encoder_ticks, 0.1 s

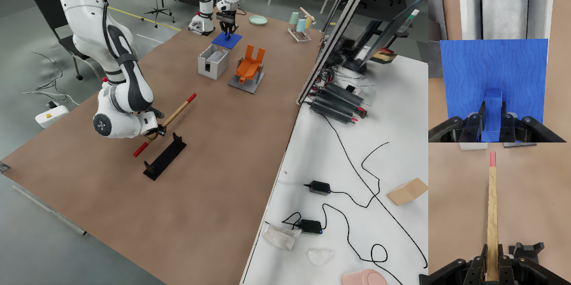R joints -39 17 -1 -126 35 109 -147, 408 -699 129, 2 69 -73, 100 -6 -3, 17. L joints -26 0 -21 -134 3 132 43, 354 178 189, 0 3 -100, -100 0 0, 23. Camera 854 -1140 861, -21 54 -82, 89 45 7
1600,2239,2035,618,2442,3284,375,17,1756,2048,1814,528,2082,3550,2542,23

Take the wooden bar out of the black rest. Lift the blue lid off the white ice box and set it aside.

1602,2182,2056,530,2478,3324,353,0,1773,1992,1837,475,2041,3565,2621,0
